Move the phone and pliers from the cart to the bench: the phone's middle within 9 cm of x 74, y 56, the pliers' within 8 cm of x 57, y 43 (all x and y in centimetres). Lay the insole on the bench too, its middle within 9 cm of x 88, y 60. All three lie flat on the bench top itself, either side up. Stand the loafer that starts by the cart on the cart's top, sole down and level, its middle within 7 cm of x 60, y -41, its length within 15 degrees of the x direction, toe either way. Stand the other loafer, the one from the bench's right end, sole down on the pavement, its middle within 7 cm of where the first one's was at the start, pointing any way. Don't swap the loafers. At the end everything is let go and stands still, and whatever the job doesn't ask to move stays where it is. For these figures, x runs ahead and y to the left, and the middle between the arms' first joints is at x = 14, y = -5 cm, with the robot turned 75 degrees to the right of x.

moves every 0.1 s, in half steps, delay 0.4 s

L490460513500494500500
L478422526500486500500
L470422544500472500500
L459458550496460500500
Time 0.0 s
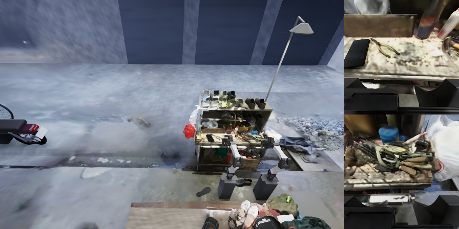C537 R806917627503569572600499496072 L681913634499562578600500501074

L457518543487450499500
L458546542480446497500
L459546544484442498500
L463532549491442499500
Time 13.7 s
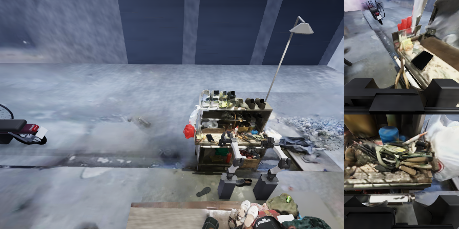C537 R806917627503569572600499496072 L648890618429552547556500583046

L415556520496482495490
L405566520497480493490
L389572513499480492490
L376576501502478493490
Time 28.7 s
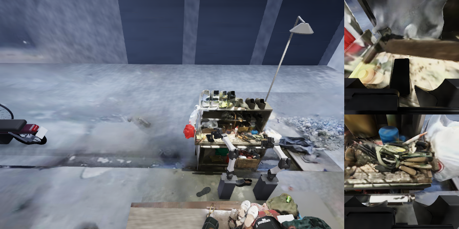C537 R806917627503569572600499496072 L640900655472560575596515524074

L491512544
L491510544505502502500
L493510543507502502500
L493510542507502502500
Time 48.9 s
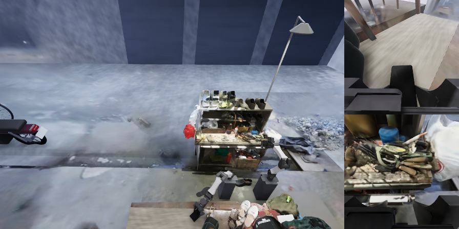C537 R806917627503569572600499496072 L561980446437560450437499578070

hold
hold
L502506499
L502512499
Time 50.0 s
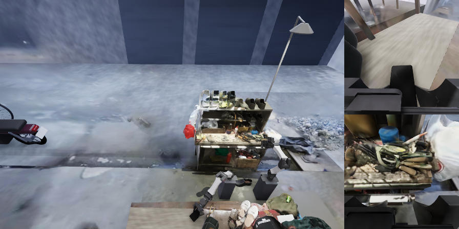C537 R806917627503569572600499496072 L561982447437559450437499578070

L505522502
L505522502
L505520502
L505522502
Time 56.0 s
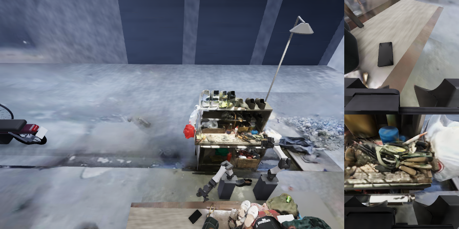C537 R806917627503569572600499496072 L580972484440571464447499585073

L548522584507512484500
L545524581507512484500
L539526579505514485500
L537532578505516485500
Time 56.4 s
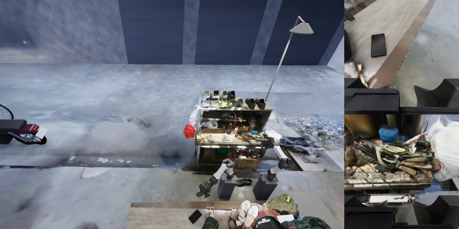C537 R806917627503569572600499496072 L586973496442576470453499588073

L532536578503516486500
L526536573504518488500
L521540569502518489500
L515546567502520489500
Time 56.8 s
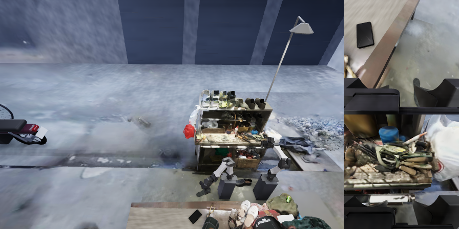C537 R806917627503569572600499496072 L592979510446581477461500592073

L515554567502520489500
L519560570503520486500
L520558567501520487500
L516552563502518489500
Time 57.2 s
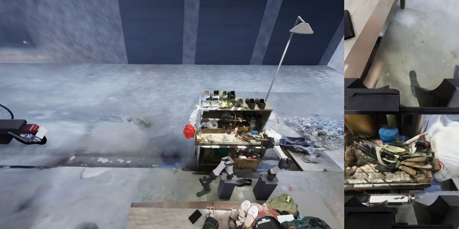C537 R806917627503569572600499496072 L596984522450585485471500596073

L510536543502512493500
L509530533500510496500
L507524529500508496500
L508526531500508496500
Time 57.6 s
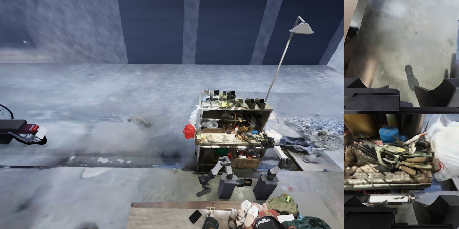C537 R806917627503569572600499496072 L598994534455589492484500599073

L511526528502508493500
L511522522500506496500
L508516516500504496500
L506512515
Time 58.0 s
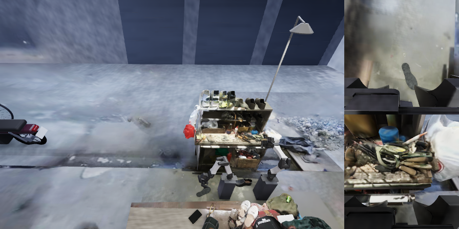C537 R806917627503569572600499496072 L599998541457590496491500600073

L506512515501504497500
L506514515500504496500
L508514514500504496500
L506510510
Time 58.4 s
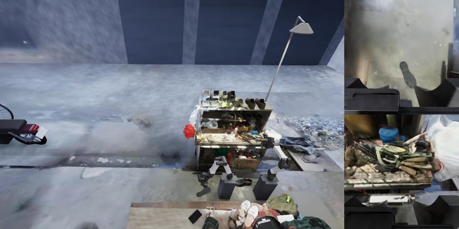C537 R806917627503569572600499496072 L600999544459591498494500600073

L502504506
hold
hold
hold
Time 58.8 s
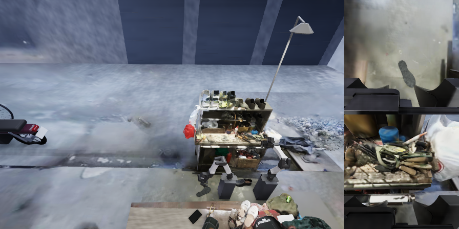C537 R806917627503569572600499496072 L601999546460592499497499600073

hold
L489528504496494501500
L475556508493488505500
L463574510492482507500
L458576508492478512500
L449570507490474519500
L445566507490474523500
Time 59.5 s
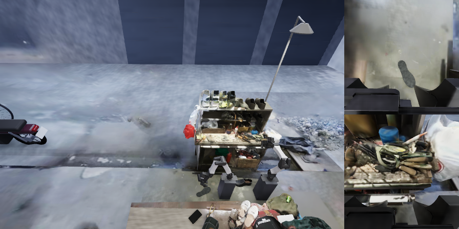C537 R806917627503569572600499496072 L601999547461592498496500600073

L454570509490474525500
L464572507492472524500
L470572505492472524500
L476572505493472526500
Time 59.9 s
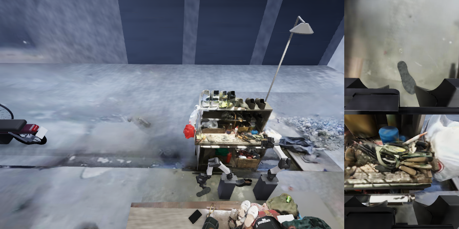C537 R806917627503569572600499496072 L598999550461592491488505599073

L479572506495472530500
L483570507495474530500
L495568504496472529500
L498564501497472531500
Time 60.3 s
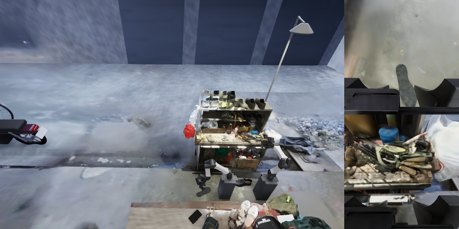C537 R806917627503569572600499496072 L597999552457588482477508597073

L500558500498474533500
L495536498498480527500
L497524497499482524500
L492514495501484523500
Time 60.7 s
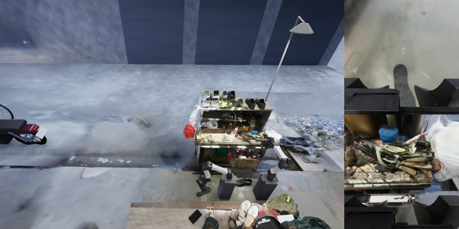C537 R806917627503569572600499496072 L599999553451583474466509594073

L494516496501484523500
L504518494500488517500
L505514496499490515500
L502510495501490513500
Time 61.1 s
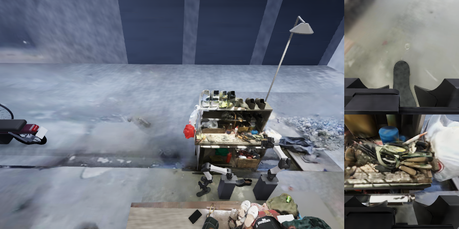C537 R806917627503569572600499496072 L602999553446578468457507590073

L500508496500492511500
L499506496500492511500
L501508497499494509500
L503508497499494509500
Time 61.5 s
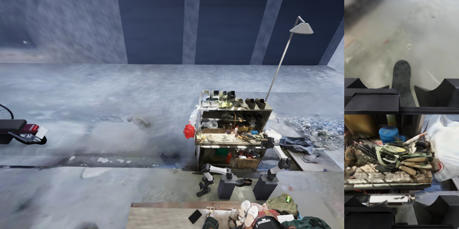C537 R806917627503569572600499496072 L603999553442574466452503588073

L503504497500496506500
hold
L495496498
L495496498
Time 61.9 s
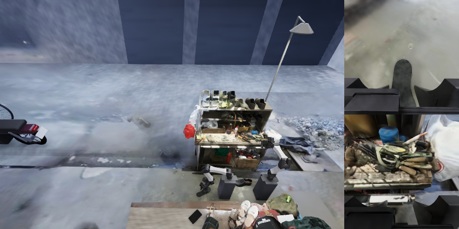C537 R806917627503569572600499496072 L604999552440571464450501586073

L497496497
hold
hold
hold
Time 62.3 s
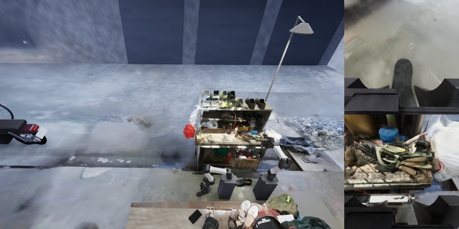C537 R806917627503569572600499496072 L604999552439570464449500586073

hold
L504504500499502498500
L509508501499506498500
L509514501
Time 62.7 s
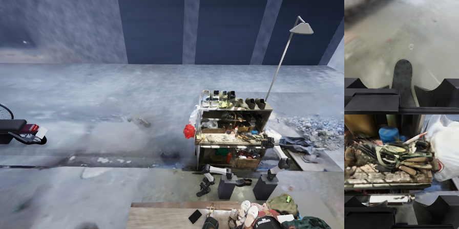C537 R806917627503569572600499496072 L604999552438570463448500586073

L509520501
L505516502
L500516504
L498516505
L498514505
L501510504
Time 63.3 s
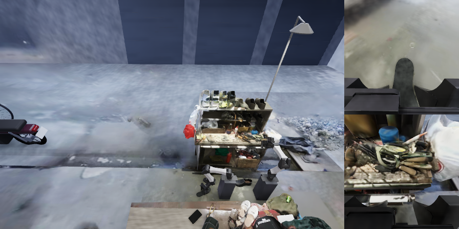C537 R806917627503569572600499496072 L605999552438570463449500586073

L503506503
L503506503
L503506503
L503506503
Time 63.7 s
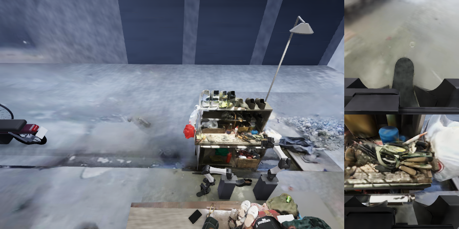C537 R806917627503569572600499496072 L605999552438569464449499586073

L503506503
L503506503
L505506502
L507506502
L507506502
L507506502
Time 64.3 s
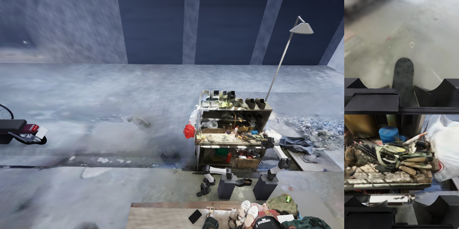C537 R806917627503569572600499496072 L605999552437569464449499586073

L509506501500500496495
L509506501499500496495
L511506500499500496490
L510506498500500496490
L510506498500500496490
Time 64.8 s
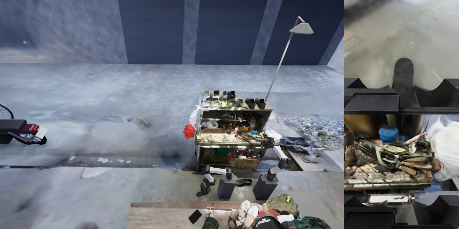C537 R806917627503569572600499496072 L605999552437569464450499586072

L510506498500500496490
L510506498499500496495
L509504496499500496495
L509506496500498496495
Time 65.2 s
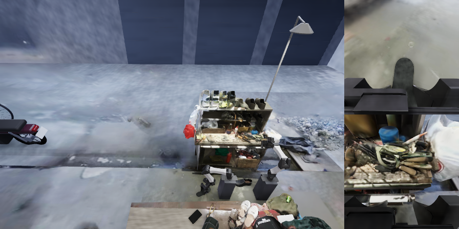C537 R806917627503569572600499496072 L605999552437569464450499587062

L509504496500498496505
L507504497
L509506496
L507504497
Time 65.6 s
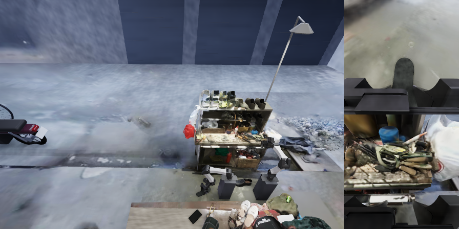C537 R806917627503569572600499496072 L605999552437569464450500587061

L507506497
L508504499
L508506499
L509506496
R527490487499514503500 L509494496
R553482475500526504500 L509484496
R562478472498530507500 L504480499
R572470464501536508500 L502468499
R572466459501540508500 L491456499
R560472462501534508500 L479452502500500504500
R560480462498536507500 L441440502500504504500
R562488461497538508500 L410428501498508501500
R559490464497536508500 L401428500498510501500
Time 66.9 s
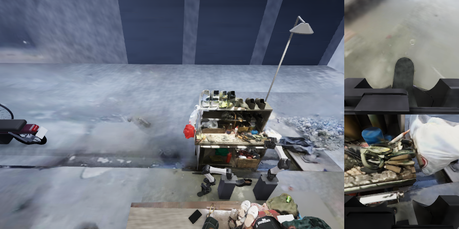C537 R816916624512570570598502481072 L608999552440572465451502587061

R563494463497538508500 L398422492497512499500
R563498465497538508500 L415426486497516493500
R563502465495536508500 L434432479496516489500
R566508466495536508500 L436426473496516489500
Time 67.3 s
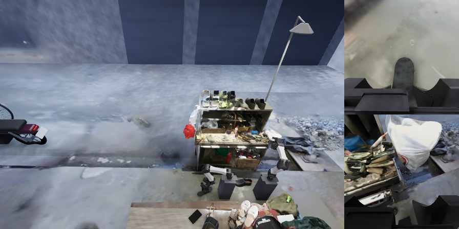C537 R826914618522571566593505463072 L606999551443575465454506588061

R568514469493536509500 L437420471496518489500
R566518470493536509500 L441418469496518489500
R568524469491534510500 L445414463495518491500
R569526469493534509500 L444410462495518493500
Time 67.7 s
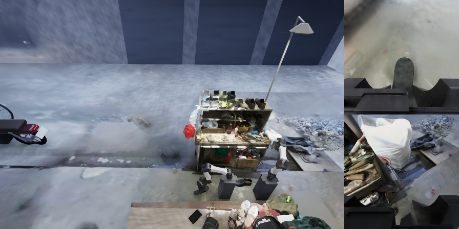C537 R837914613532573560584508446072 L594999549444577469460508591061

R573528467493536509500 L445408459496518495500
R550518479494526507500 L458428469497512499500
R549522477496524506500 L456428470498510501500
R556526472496526506500 L453424467499510503500
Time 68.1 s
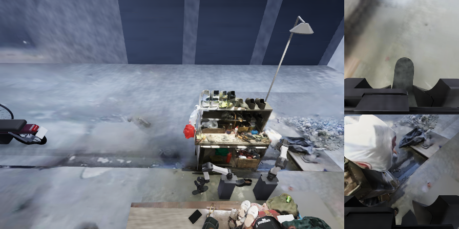C537 R847918608538577551572509432072 L588999545448581472468512594061

R570534464495532508500 L444410460500508504500
R553528475497524508500 L441418465498504511500
R551532476497524508500 L432416464498502516500
R553532471498526507500 L437418464499500515500
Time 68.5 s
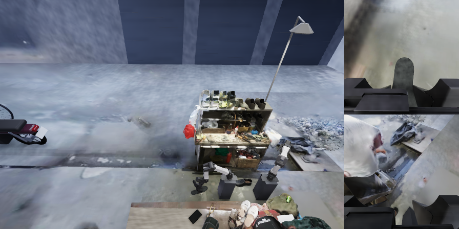C537 R856922603542581542562509422072 L584999540451584475475514596061

R564538460497530508500 L439414459499500515500
R567546450495534510500 L429402450499496520500
R561550448495532510500 L424394448499494524500
R557550448497532510500 L423394451499494524500
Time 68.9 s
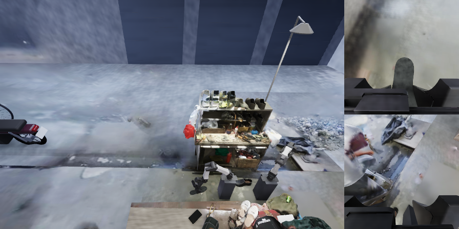C537 R864927597543584533550509414072 L579999535450584477478513597061

R556550444497532510500 L429394450501494523500
R552554441497532510500 L435392448501494523500
R550554440496532512500 L438390445499492524500
R533542459497522508500 L450410459497494520500
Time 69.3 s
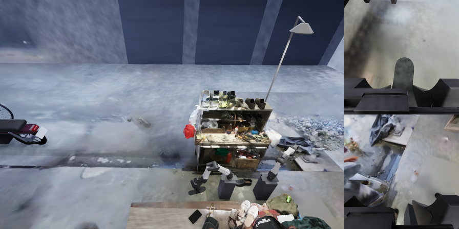C537 R874933589544587524534508406072 L572999530447582478476511597061

R533540457498524507500 L450408459497494520500
R535542452498526507500 L453402456497494520500
R543550440498532507500 L451390446498492522500
R543560429497536510500 L442382433496490527500
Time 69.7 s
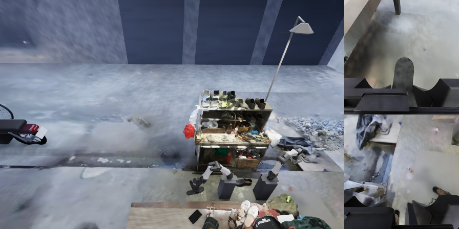C537 R881940579542590515518508402072 L565999523443579478473507596061

R542562430497536510500 L435382431494490528500
R538560432497536508500 L436390435494492528500
R540560431498536505500 L438402434495492526500
R537560430498538505500 L441408431494492524500
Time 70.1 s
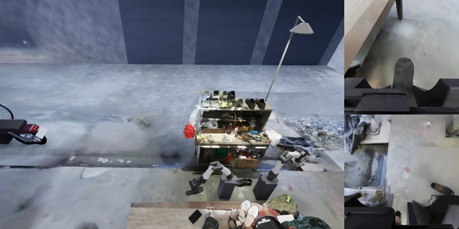C537 R887945571540591509504508400072 L562999518441577477471505595061

R536560428498538505500 L437410426492490524500
R534562429497538503500 L436420424492490524500
R534562427495538504500 L440436423493490522500
R533562429496538501500 L445456425495490519500
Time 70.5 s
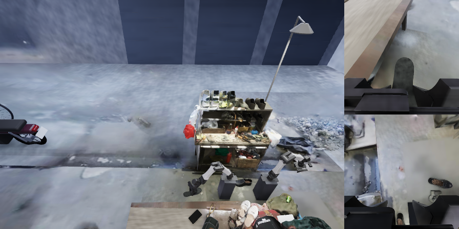C537 R892953560537593501486506401072 L554989509435572475467503594061

R532564428496538501500 L455474423495490515500
R532562428496540500500 L459478422495488515500
R532562428496540500500 L459472422493488516500
R529562426495540498500 L457464416492488518500
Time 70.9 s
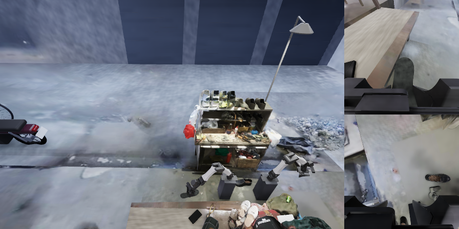C537 R896962548533594493468505405072 L543978499429564470463502593061

R529562425494540496500 L458458413493488520500
R529558426493540494500 L460458413493488520500
R526560423492540495500 L465460411492488518500
R522562423492540497500 L470462411492488518500
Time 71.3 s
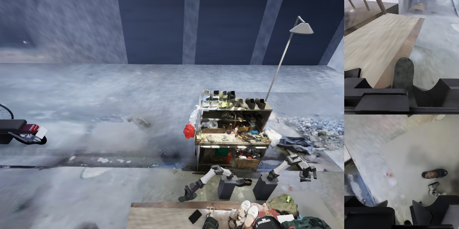C537 R899971538529595486451502413072 L537978488427560466459501591061

R520562424492540497500 L472464412492490518500
R516560421493540494500 L475468413492490518500
R518556420493540492500 L477472414491490516500
R516554421493538492500 L479476418491490516500
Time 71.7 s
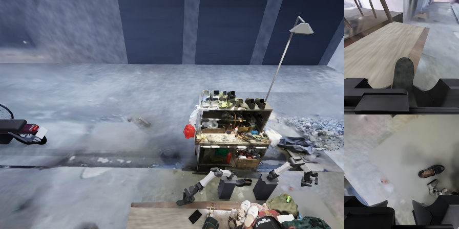C537 R901981527525594479435500424072 L531974476425553461454500589061

R510558421491538493500 L479492435492492514500
R506560422491538493500 L478506449494494511500
R502560422491538493500 L478518459495494508500
R497560422491538493500 L478524470496496506500
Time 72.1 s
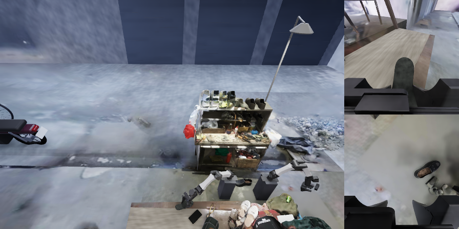C537 R900990516519594472422498438072 L527971463423547457451499587061

R493560421489538494500 L481524473498496505500
R493560421489538494500 L484520474498496505500
R490560425489538494500 L486520475496496506500
R485560424489538494500 L489522476496496506500
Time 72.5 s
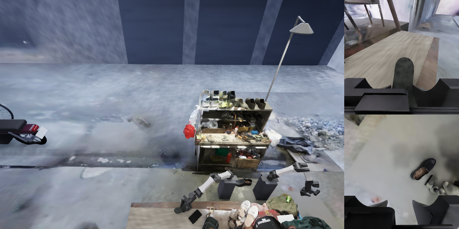C537 R899999505514593467412497452072 L523975457422544455449499586061

R480560426489538494500 L489522478496496506500
R474560428490538495500 L492516479496496506500
R472562429490538495500 L495508481496496506500
R472558434490534495500 L497500482496496506500
